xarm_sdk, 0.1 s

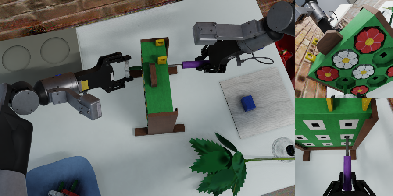R 461 -216 118, 13 55 -82, 98 -21 1, 17. L 499 -30 118, 15 -93 -35, -69 15 -71, 48. Camera 157 14 980, 28 -8 -96, -28 -96 0
right.set_servo_cartesian([461.2, -215.8, 117.6, 179.5, -34.4, 78.0])
right.set_gripper_position(204)
left.set_servo_cartesian([499.2, -29.7, 117.7, -116.1, -38.1, -154.0])
left.set_gripper_position(582)

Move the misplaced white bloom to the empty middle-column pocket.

right.set_servo_cartesian([457.5, -233.3, 117.4, 179.5, -34.2, 77.9])
right.set_gripper_position(0)
left.set_servo_cartesian([480.8, -19.5, 96.5, -116.5, -37.9, -153.3])
left.set_gripper_position(410)
